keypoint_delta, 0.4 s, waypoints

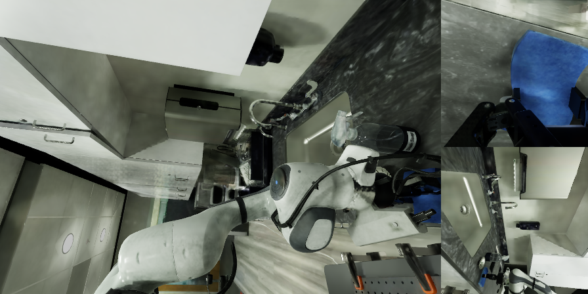R -341 520 206, -2 100 1, -100 -2 9, 55. Camera 555, -77 14 62, 18 98 0

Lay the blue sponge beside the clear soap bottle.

R509518513464499502545502494
